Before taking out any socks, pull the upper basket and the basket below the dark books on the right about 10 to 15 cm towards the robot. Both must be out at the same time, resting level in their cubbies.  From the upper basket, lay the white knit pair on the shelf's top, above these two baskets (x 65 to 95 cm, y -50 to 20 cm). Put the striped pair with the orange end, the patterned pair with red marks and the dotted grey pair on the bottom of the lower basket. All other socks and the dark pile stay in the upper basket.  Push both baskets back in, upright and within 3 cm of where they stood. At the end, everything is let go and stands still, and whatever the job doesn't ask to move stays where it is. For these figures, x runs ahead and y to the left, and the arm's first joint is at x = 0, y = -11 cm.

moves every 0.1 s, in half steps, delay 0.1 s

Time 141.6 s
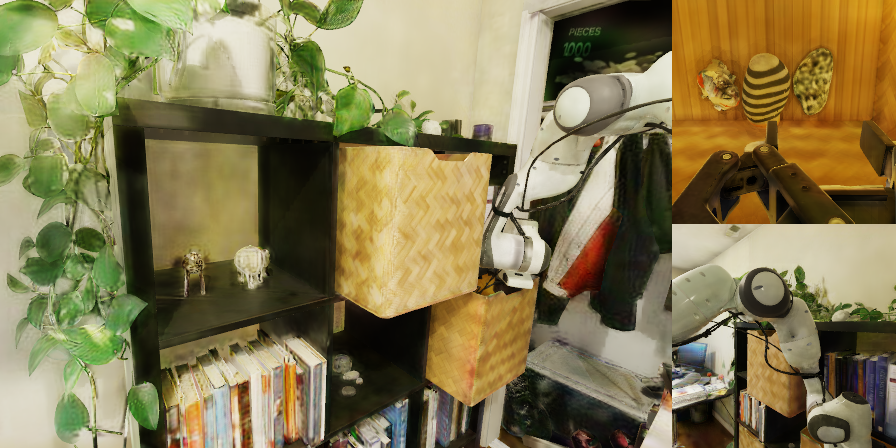C511 R625624489495599509582499557063e625471412

R496410511505498505500
R500406502500496502500
R509394491
R512382486496494499500
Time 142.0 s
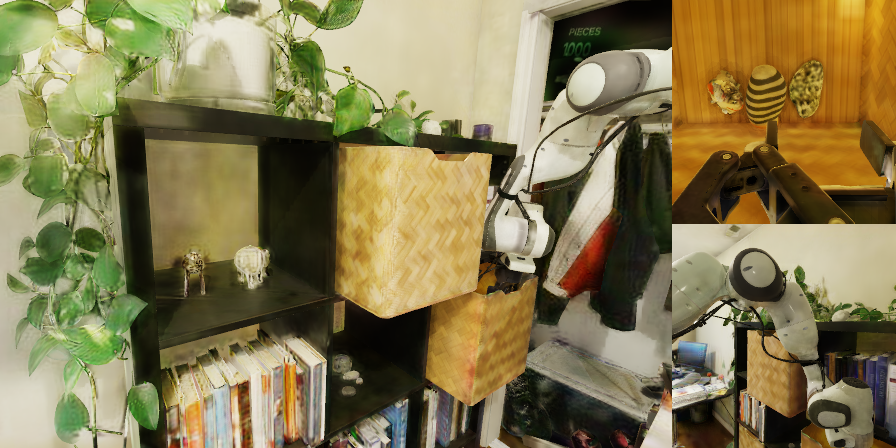C511 R624612491492599512582499557063e627462407

R512364484495496497500
R510350484
R506388489
R503430491
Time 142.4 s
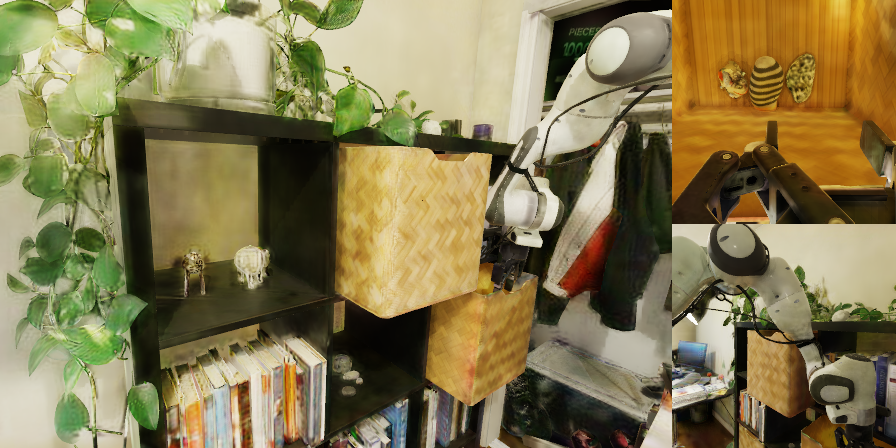C511 R626594489493599511582500558063e628452398

R505472493
R506496499
R507502505
R506498511
